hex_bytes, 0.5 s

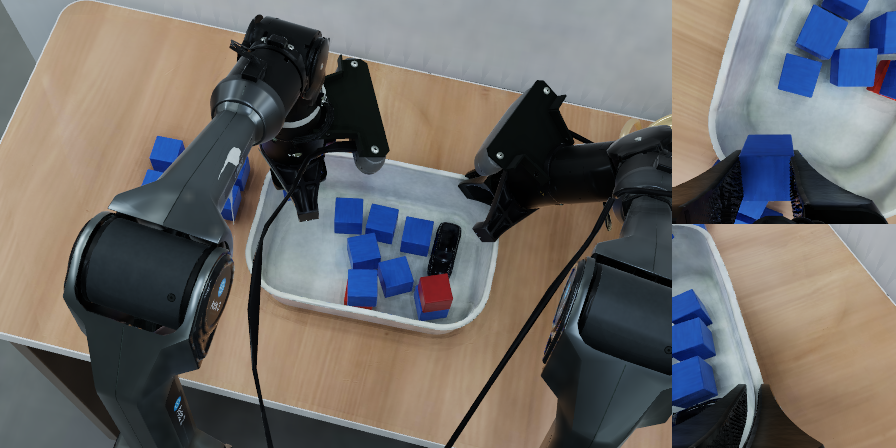R 151 890 472, -60 73 32, 57 11 82, 10. L -41 860 466, 0 100 3, 21 3 -98, 29. Camera 959, 0 90 43, 100 0 0

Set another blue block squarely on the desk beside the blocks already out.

800800800800800800F2852872978984C808387FFF
